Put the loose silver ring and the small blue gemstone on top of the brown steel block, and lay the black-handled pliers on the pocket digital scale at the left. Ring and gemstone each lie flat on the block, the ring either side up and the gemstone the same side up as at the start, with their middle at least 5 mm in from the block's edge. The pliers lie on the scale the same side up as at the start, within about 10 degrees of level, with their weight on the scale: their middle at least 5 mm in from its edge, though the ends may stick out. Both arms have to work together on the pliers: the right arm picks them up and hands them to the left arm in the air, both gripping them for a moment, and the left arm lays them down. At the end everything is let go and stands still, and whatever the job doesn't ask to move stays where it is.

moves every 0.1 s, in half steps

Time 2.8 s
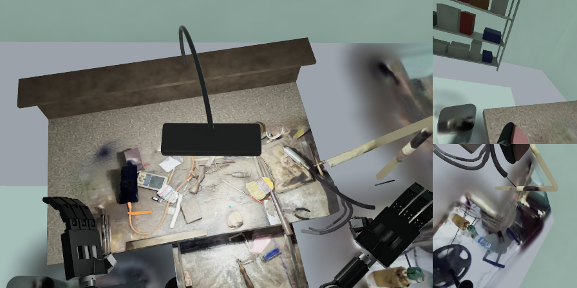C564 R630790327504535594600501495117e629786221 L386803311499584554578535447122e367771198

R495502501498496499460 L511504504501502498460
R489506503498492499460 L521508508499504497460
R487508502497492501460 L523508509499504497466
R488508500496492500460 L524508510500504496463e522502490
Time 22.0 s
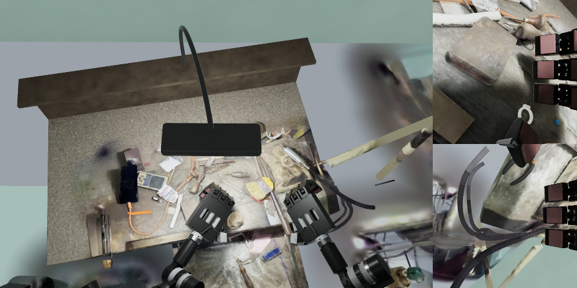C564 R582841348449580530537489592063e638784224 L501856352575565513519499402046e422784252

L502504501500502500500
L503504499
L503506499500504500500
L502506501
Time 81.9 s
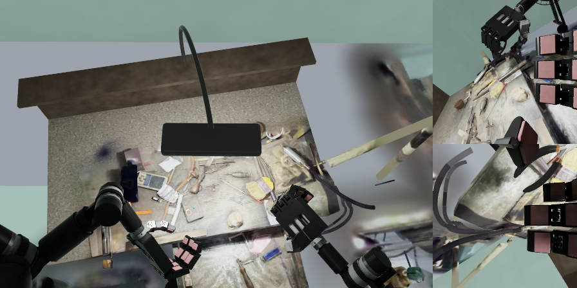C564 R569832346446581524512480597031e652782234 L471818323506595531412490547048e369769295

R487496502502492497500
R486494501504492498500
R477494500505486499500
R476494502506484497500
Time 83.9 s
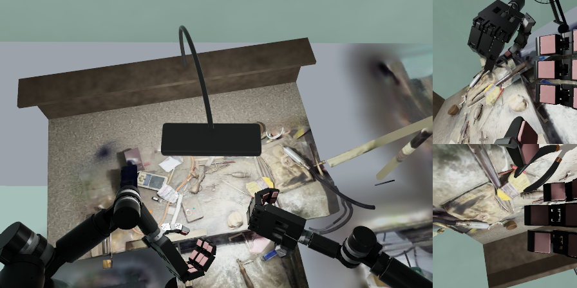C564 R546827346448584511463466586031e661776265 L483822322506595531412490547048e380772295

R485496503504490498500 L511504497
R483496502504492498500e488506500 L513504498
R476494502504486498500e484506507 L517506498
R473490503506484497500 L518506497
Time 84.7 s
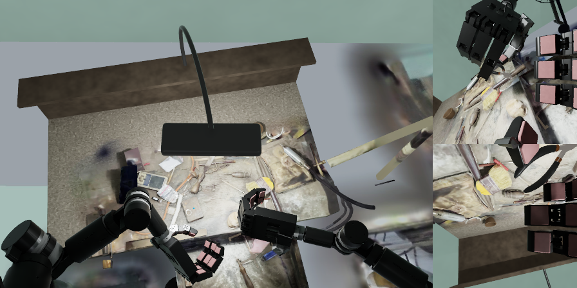C564 R537825346450586506446463576031e656776271 L489824321506595531412490547048e385772296

R473492503505486496500 L518506497e524508491
R473490503506484497500 L521508496
R485496503503490499500 L513504498
R485496503503492499500e476514490 L512504500
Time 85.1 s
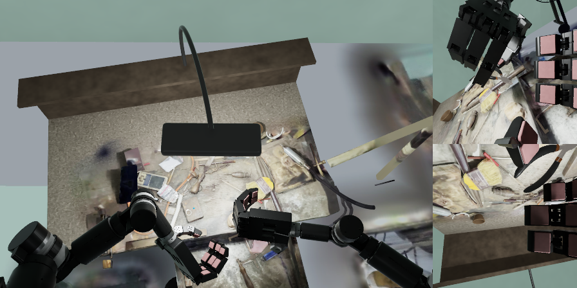C564 R532824347451587504438462569031e653776275 L493825321506595531412490547048e389773295

R477494500506486497500e467514492 L516506500
R474492501506486497500 L518508501
R473492503505486496500 L518508501
R483494502504490498500 L512504500
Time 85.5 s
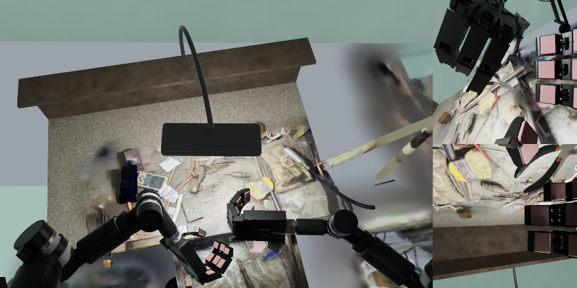C564 R527822346453588502430461560031e648777277 L496827321506595531412490547048e393773295

R483494502503490499500e473510498 L512504500
R477494500504486498500e464510502 L515508502
R474492501505486496500 L517508503
R476494502505488496500 L517508503e523504493
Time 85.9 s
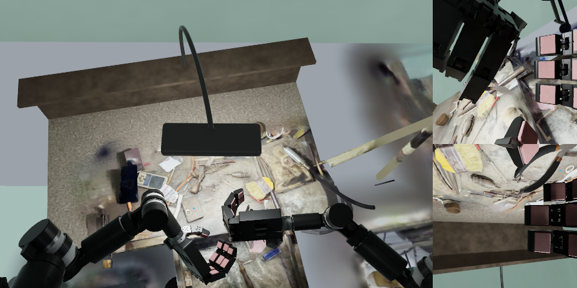C564 R522821346455589500424461552031e642777279 L499829321506595531412490547048e396773295

R483496502504492498500 L513506501e519504491
R485496503503492499500e476504505 L512504500
R483494502503490499500e472504504 L511506502
R481494501503490499500 L511506502
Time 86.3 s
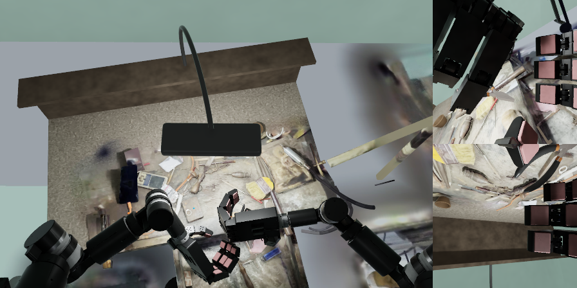C564 R519820346456590499420461545031e638777282 L502830322506595531412490547048e399774295

R485496503504492498500 L511504502
R486496501504492498500 L508504502
R488496500503492499500 L508504502
R490496501501494498500e480502502 L508504502
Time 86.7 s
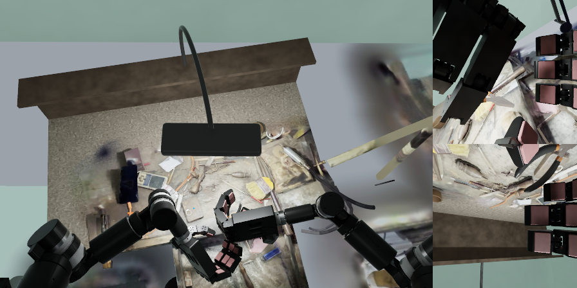C564 R516820346457590499417461540031e636776285 L504831322506595531412490547048e401773295

R490496501501494498500e478504499 L506502501
R492496502
R497500501 L504502500
L506504501
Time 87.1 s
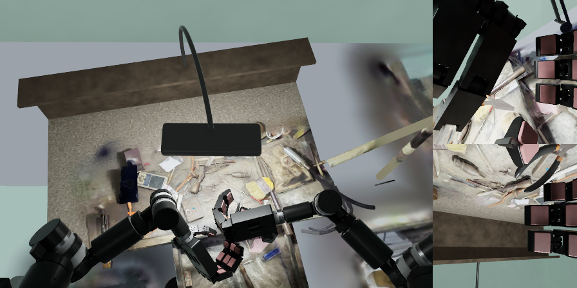C564 R515819346458591498416462537031e633776285 L505831322506595531412490547048e402773295

L506504501
L506504501
L506502501
L504502500
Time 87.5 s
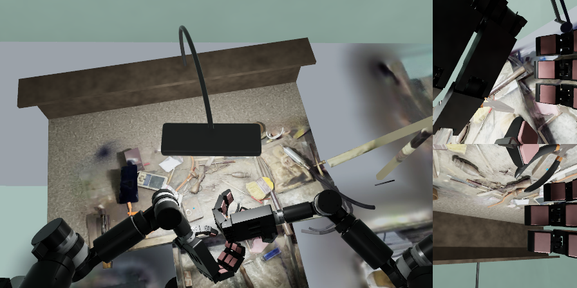C564 R515819346458591498416462537031e633776285 L506832322506595531412490547048e403773295

L503502502
L503502502
L504502500e511504493
Re493504491 L504502500e511504493
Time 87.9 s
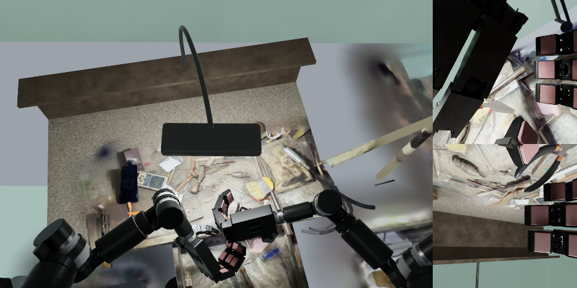C564 R515819347458591498415462537031e633776285 L507832323506595531412490547048e405773295

Re493506491 L504502500
L504502500
L504502500
L503502502
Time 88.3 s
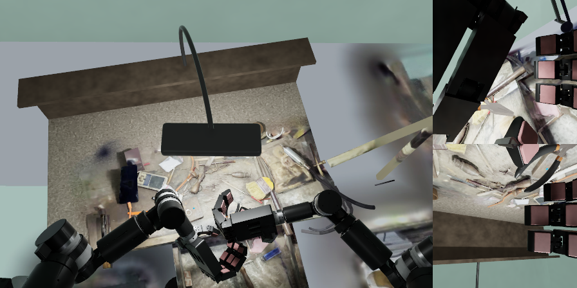C564 R515819347458591498416461537031e632777284 L508833323506595531412490547048e406773295

L503502502
L504502500
hold
hold
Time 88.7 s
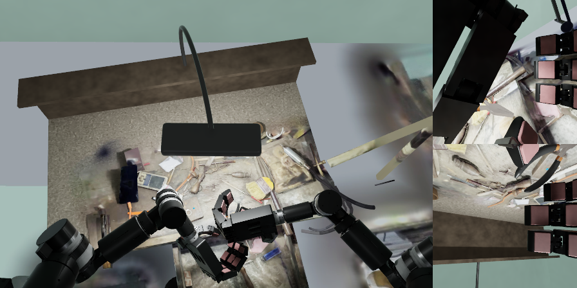C564 R515819347458591498416462537031e632777284 L508833323506595531412490547048e407773295

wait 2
L502498508502498501495
L504496516502498501495
L504496514
L504496514502498501500
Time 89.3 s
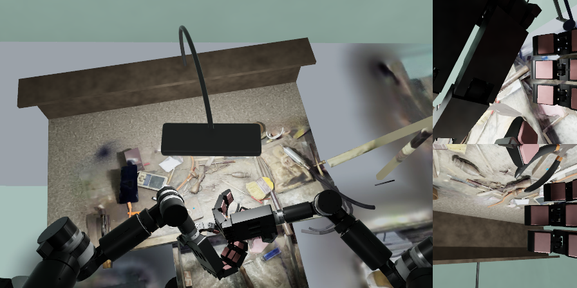C564 R515819347458591498416462537031e632777284 L509833326505595532412489546042e408772296

L504496514
L505496512
L504498509500498500500
L502498508
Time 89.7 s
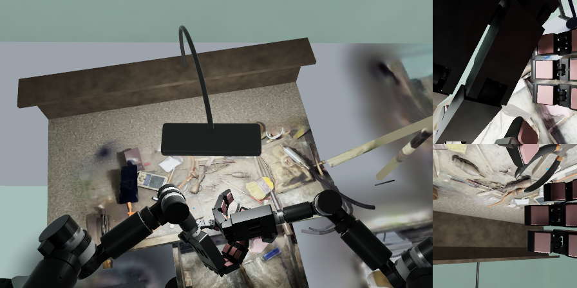C564 R515819347458591498416462537031e632777284 L510832328504595532411489544042e409771297

L502498508
L504498509502498501500
L502498508
L503498506
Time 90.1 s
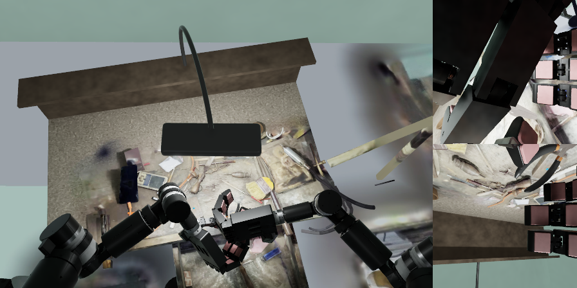C564 R515819347458591498416462537031e632777284 L510832330503594533411488543042e409770298

L503498506
hold
L501500503
L501500503
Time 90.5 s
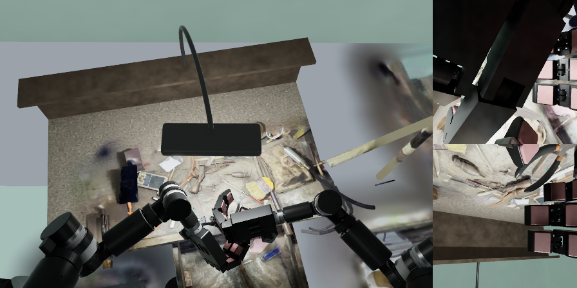C564 R515819347458591498416462537031e632777284 L511831331503594533411488543042e410770298

L501498505
L501498505
L502500504
L502500504
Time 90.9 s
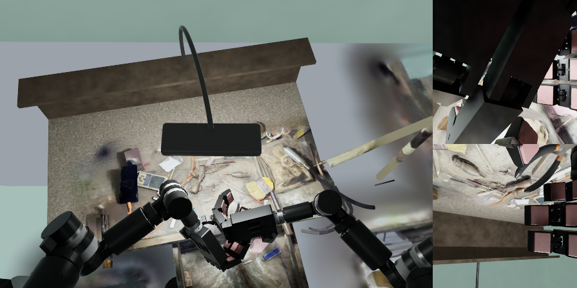C564 R515819347458591498416462537031e632777284 L511831332503594533411488543042e411769299

hold
L501498503500500500494
L501498505500500500494
L501500505
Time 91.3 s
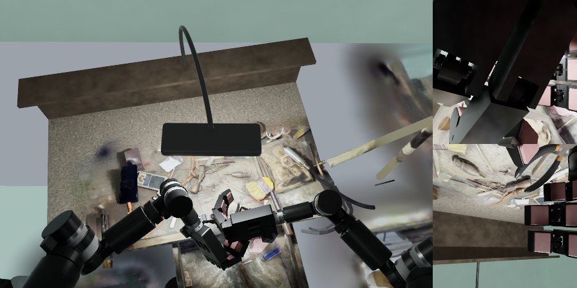C564 R515819347458591498416462537031e632777284 L511831333503594533411488543036e411768300

L501500503
L501498503
hold
hold
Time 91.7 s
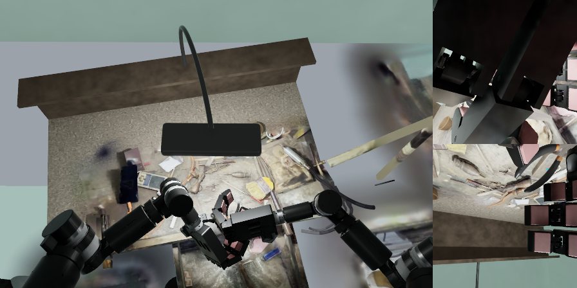C564 R515819347458591498416462537031e632777284 L511831333503594533411488543036e411768300

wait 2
L502502501500500500495
L503504499500500500495
hold
L501502498499500502492
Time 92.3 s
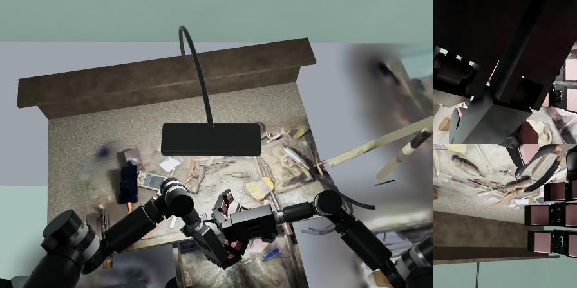C564 R515819347458591498416461537031e632777284 L512831333503594533411488543030e412768300

L501504498499500502492
L500502500500500500494
L500500500500500500493
hold
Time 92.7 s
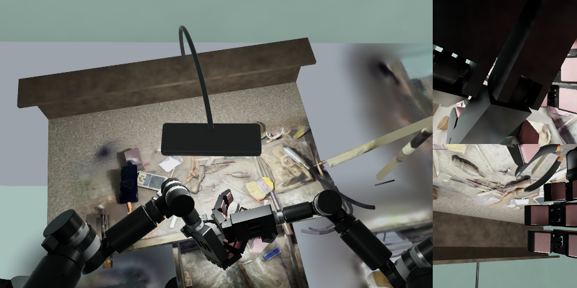C564 R515819346458591498416461537031e632777284 L512831333503594533411488543014e412768300

hold
hold
hold
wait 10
R500500500500500500514
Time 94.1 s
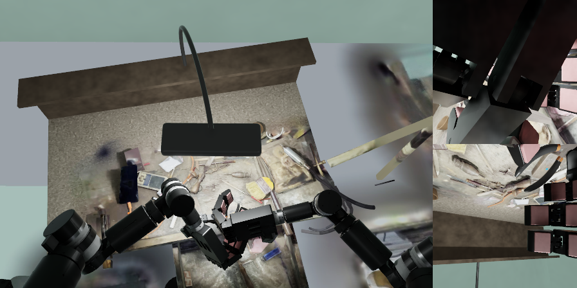C564 R515819346458591498416461537036e632777284 L512831333503595533411488543015e412768300

R500500500500500500514
hold
hold
hold
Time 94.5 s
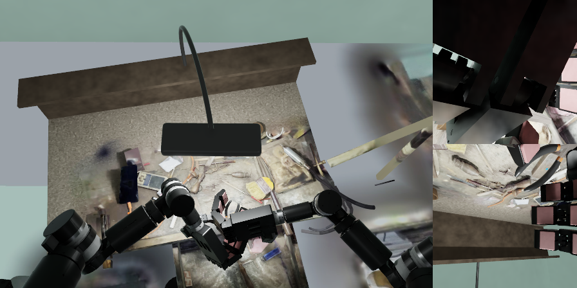C564 R515819346458591498416461537044e632777284 L512831333503595533411488543015e412768300

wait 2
R500500500500500500510
R502500501500500500510
R502500501500500500511
R500500500500500500510
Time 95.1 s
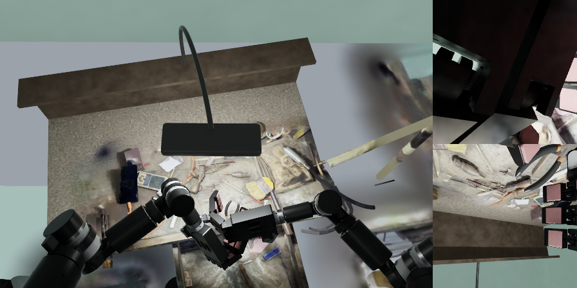C564 R515819346458591498416461537062e632777284 L512831333503595533411488543015e412768300

hold
hold
hold
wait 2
R509492501
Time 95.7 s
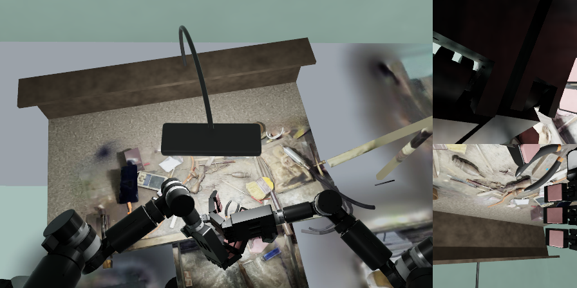C564 R515819346458591498416462537062e632777284 L512831333503595533411488543015e412768300

R516482500
R518478501
R518480501
R518480501
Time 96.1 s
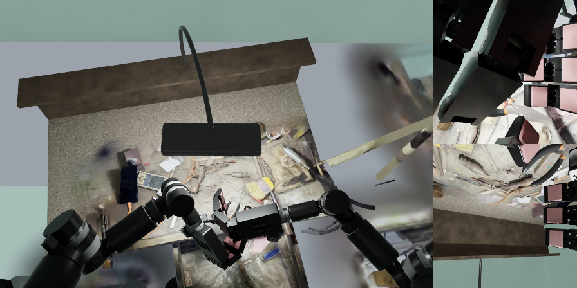C564 R519815347458591498415462537062e636776284 L512831333503595533411488543014e412768300

R520478502
R520480502
R518480501
R509488501
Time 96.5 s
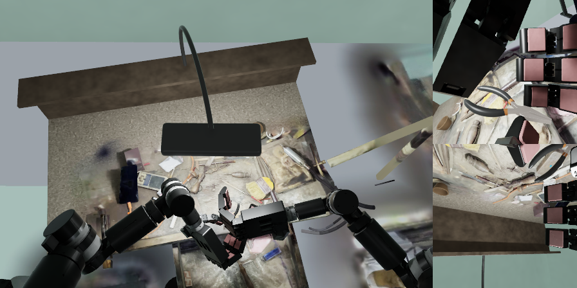C564 R523811347458591498416462537062e640775284 L512831333503595533411488543014e412768300

R511488502
R516482500
R518478501
R518478501
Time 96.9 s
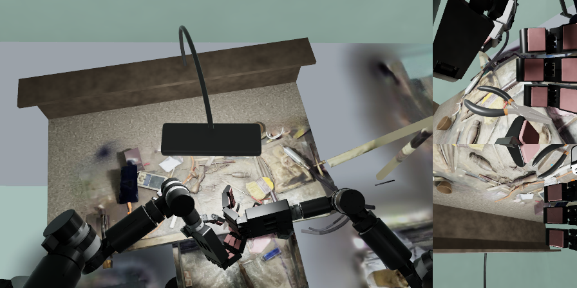C564 R526807347458591498415462537062e643775284 L512831333503595533411488543014e412768300

R511488502
R502496501
hold
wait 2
R507498500 L489498498
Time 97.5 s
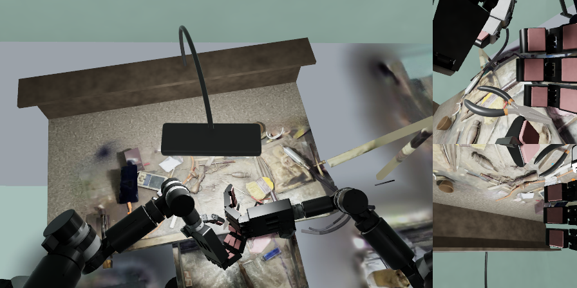C564 R527806347458591498416462537062e644774284 L511831333503594533411488543014e412768300

R513496498 L479494497501498498500
R514496499 L474492496
R514498499 L473492495
R514498499 L474492496500498500500
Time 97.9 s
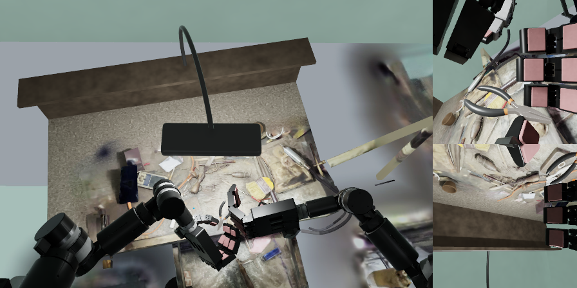C564 R530805347458591498416461537062e647774283 L506829332503594533410488542014e406770299

R514496499 L474494496
R515496502 L474494496498498499500
R512498500 L479494497
R514496499 L478496501498494499500
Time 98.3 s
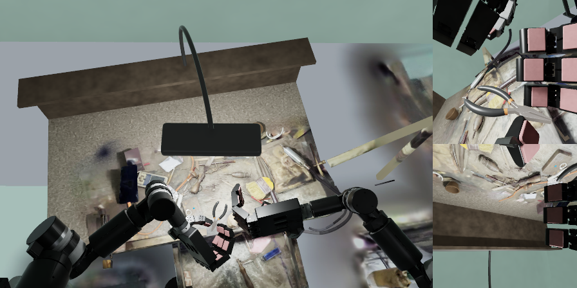C564 R533804347458591498416461537062e649773282 L501828331503595532409489541014e400772297

R521494500 L475496506497488498500
R523494500 L473496507498486496500
R522496499 L473496507498488496500
R521496500 L474496505497488498500e464504495
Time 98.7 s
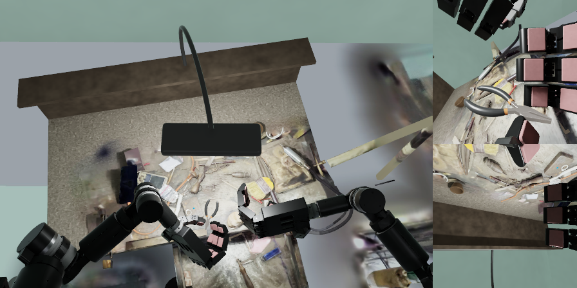C564 R538803347458591498415462537062e652772281 L495827333502595530405492532014e395774294

R513496501 L486498504498492499500e474498501
R516496500 L490502508498492499500
R523494500 L490502513498486496500
R526494499 L487502514496484495500
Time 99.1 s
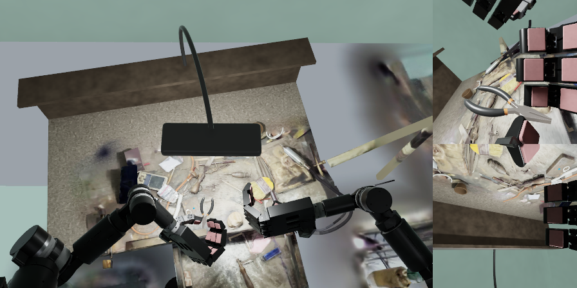C564 R542802347458591498415462537062e655772280 L493827335501596528403494523014e390775292

R526494499 L487502514495484497500
R516496500 L493502508498490499500
R516496500 L493502508499490497500
R523494500 L490502513496486495500e479502492
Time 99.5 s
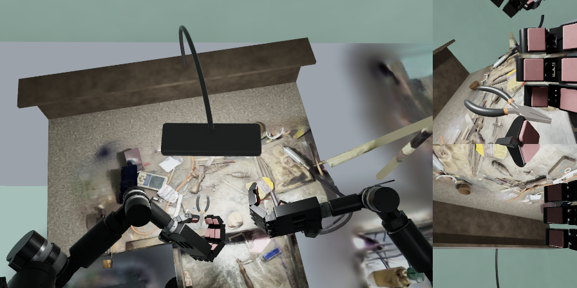C564 R547801347458591498415461537062e658771279 L491827337501596526401497513014e388776289

R528494500 L487502514496484495500e478502494
R528494500 L486502515498484496500
R516496500 L493502508498490499500
R516496500 L493502508497490498500
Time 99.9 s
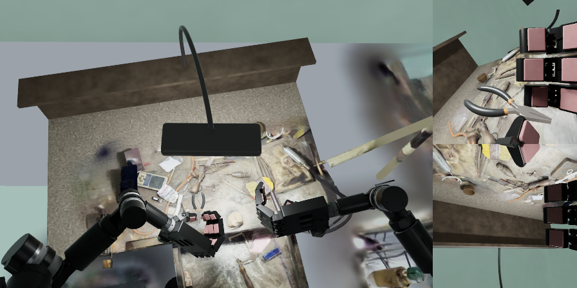C564 R551800347458591498416461537062e662770278 L489828340500597524400499503014e385777287

R523494500 L490502513496486495500
R528494500 L487502514498484496500
R528494500 L487502514497484498500
R516496500 L493502508497490498500
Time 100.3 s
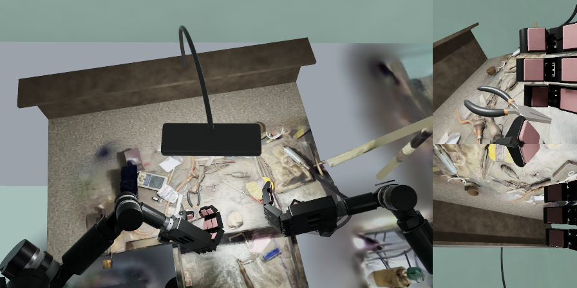C564 R556799347458591498415461537062e665768277 L487828343500598522400502492014e384778284

R504500500 L491502511498486496500
L484504519496478495500
L485504517494480494500
L485502517494480494500
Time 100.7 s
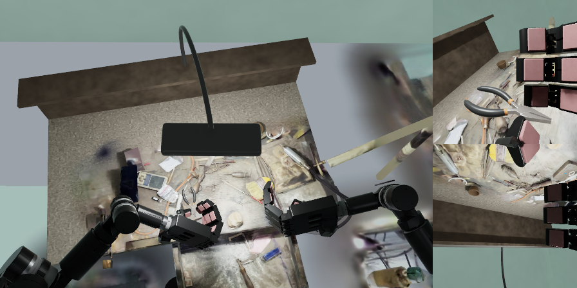C564 R557799347458591498416461537062e665768277 L484829347501598518403505477014e383780280

L483504520496476495500
L485504517496478495500
L485502517494480494500
L483502520494478494500
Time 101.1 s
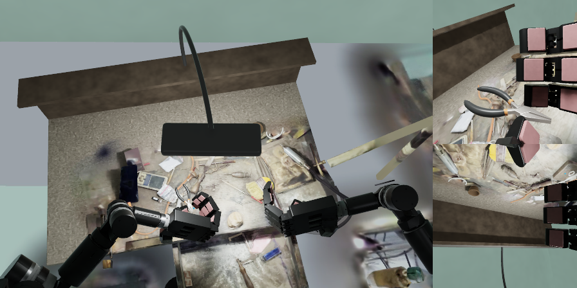C564 R557799347458591498416461537062e665768277 L480829351502599514409508460014e383782275

L485504517495478497500
L485504517495478497500
L486502520494478494500e500504484
L487502518496480495500
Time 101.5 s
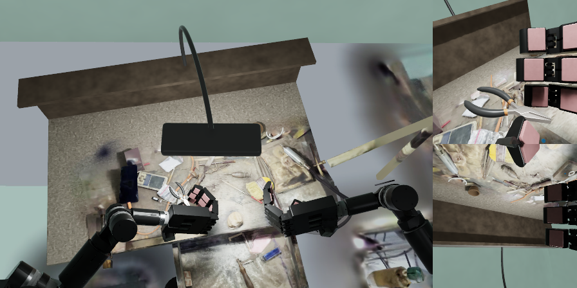C564 R557799347458591498416461537062e665768276 L477830356503599510417509444014e384783271

L484504519496478495500
L484504519494476494500
L485504517496480495500
L484502519496478495500
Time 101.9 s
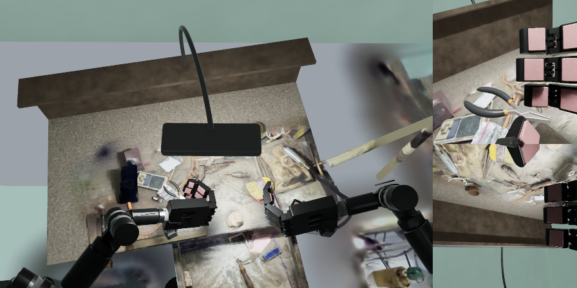C564 R557799347458591498416461537062e665768276 L473830360506600508429509431014e386785267

L484502519494476494500
L487502518494480494500
L487504518496480495500
L486504520496476495500
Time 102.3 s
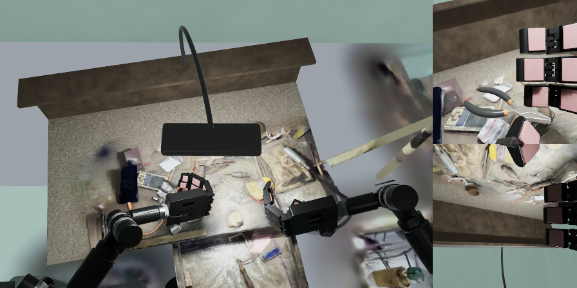C564 R557799347458591498416461537062e665768276 L471831364508600505440509420014e390786263

L485504517496478495500
L487502518496480495500
L486502520494478494500
L487502518494478494500
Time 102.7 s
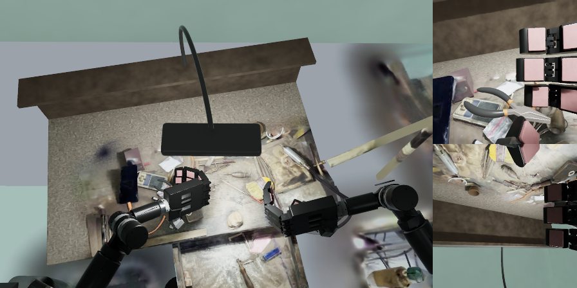C564 R557799347458591498416461537062e665768276 L467831369512599503458508410014e397786260

L485504517496478495500
L484504519496478495500
L487502518494480494500
L486502520494478494500
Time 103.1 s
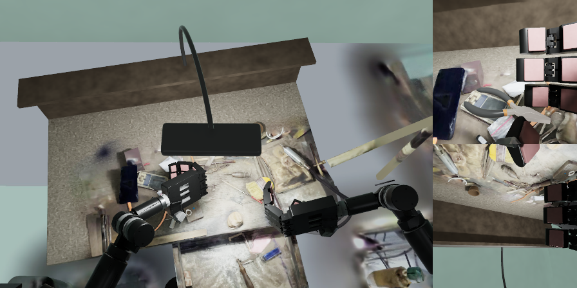C564 R557799347458591498416461537062e665768276 L463832373516599501474505404014e404786258

L485502521496476495500
L487502518496480495500
L487504518494480494500
L486504520494478494500
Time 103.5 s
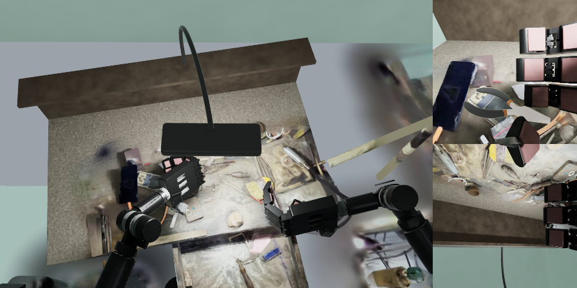C564 R557799347458591498416461537062e665768276 L460832377519598500489503401014e412785257

L487502518496478495500
L487508518497484498500
L488516516497490498500
L485516517498490496500
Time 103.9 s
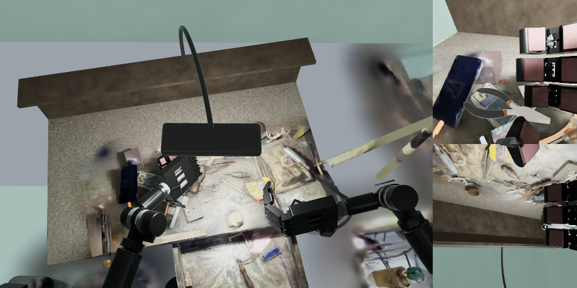C564 R557799347458591498416461537062e665768276 L457835381522597500503499400014e419783259

L485516517498490499500
L486516515498490499500
L489514515498492496500
L491510511498494499500
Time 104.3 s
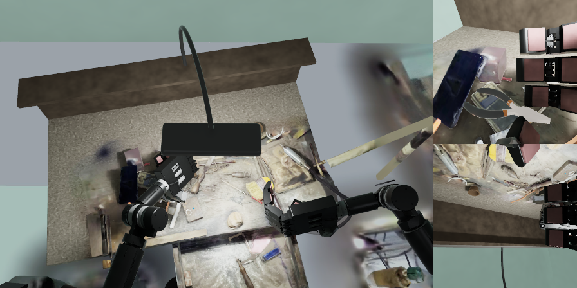C564 R557799347458591498416461537062e665768276 L454838385524597500510498400015e421782261

L490512508
L493516508
L492514509
L493512508
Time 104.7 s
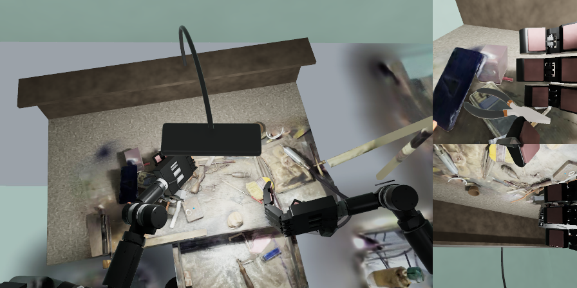C564 R557799347458591498416461537062e665768276 L453841386524597500511498401015e420782263

L491512507
L493510505
L494510506
L494510506
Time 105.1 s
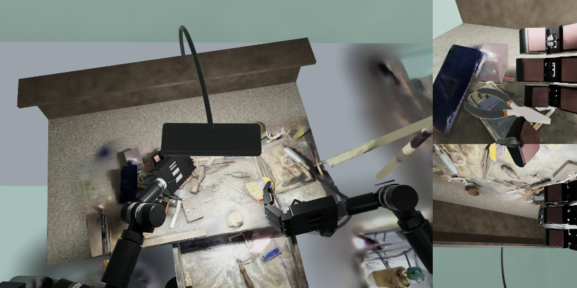C564 R557799347458591498416461537062e665768276 L451843388524597500511498401015e418782265

L495508504
L496506502
L498506503
L497506505498498499500
